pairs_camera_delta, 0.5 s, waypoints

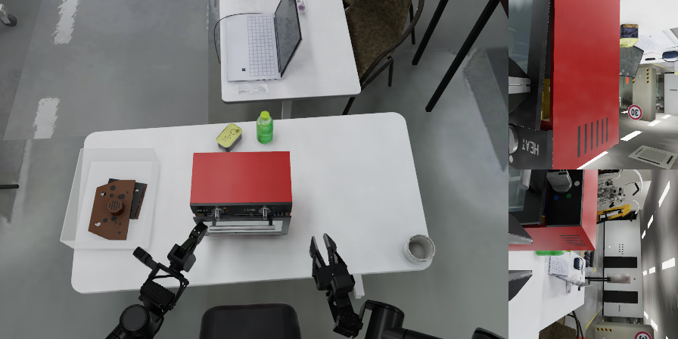R 176 192 1105, -21 -85 49, 98 -20 8, 27. L -153 172 1195, 50 -78 38, -3 -46 -89, 2. Camera 1329, -2 -45 -89

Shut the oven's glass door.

R: position x=+0 y=+0 z=+0 rotation rx=+0.0 ry=+0.1 rz=+0.0 grip=-1 | L: position x=-2 y=-12 z=+2 rotation rx=+0.3 ry=-0.1 rz=-0.4 grip=+1
